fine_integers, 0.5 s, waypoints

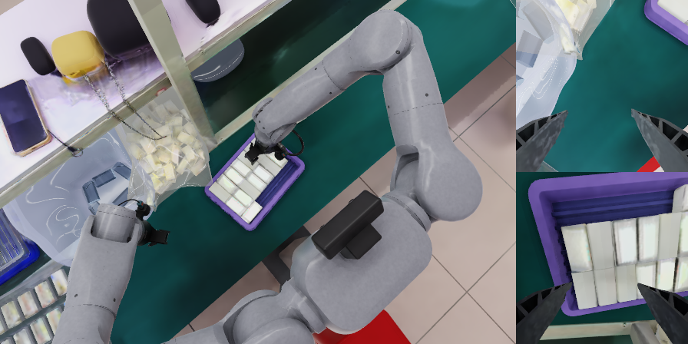R 347 -87 71, 3 12 -99, -4 99 12, 82. L 348 333 132, 0 0 -100, -77 -63 0, 82. Camera 120 124 1089, 18 -15 -97, -64 -77 0
34717,-8736,7147,-644,31013,1932,8199,34753,33267,13193,-28380,13461,31,8150

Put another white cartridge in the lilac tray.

38341,-27354,4948,2291,31336,-68,8260,34726,33330,13248,-28388,13452,8,8234
